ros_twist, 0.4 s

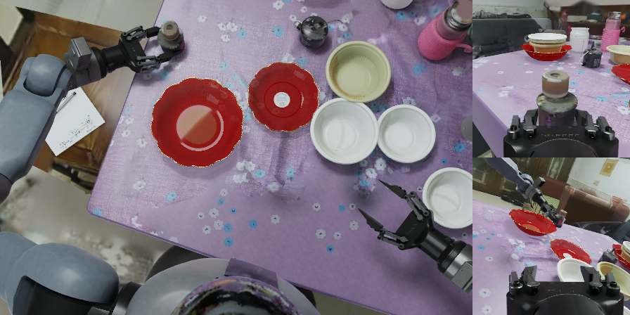R 318 -193 130, 40 85 -34, 89 -27 37, 68. L 546 317 25, 66 -67 -34, -71 -70 1, 57. Camera 119 24 1186, 18 6 -98, 31 -95 0

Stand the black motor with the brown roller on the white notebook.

right_twist: {linear: {x: 0.000, y: 0.000, z: 0.000}, angular: {x: 0.00, y: 0.00, z: 0.00}}
right_gripper: {position: 0.067}
left_twist: {linear: {x: -0.002, y: -0.001, z: 0.085}, angular: {x: 0.00, y: 0.00, z: 0.00}}
left_gripper: {position: 0.016}
